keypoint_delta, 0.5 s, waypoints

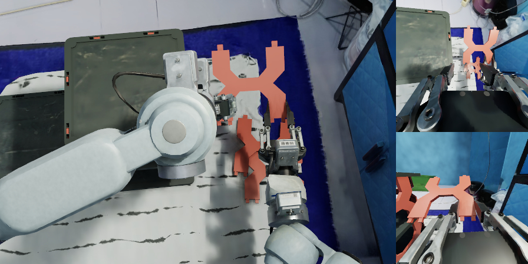R 163 917 422, -2 3 100, 99 -10 2, 35. L 19 793 368, 15 85 50, 98 -18 3, 60. Camera 1188, 0 93 37, 100 0 0

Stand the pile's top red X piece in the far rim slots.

R483462488525439494455444493 L498499501495500501503497502
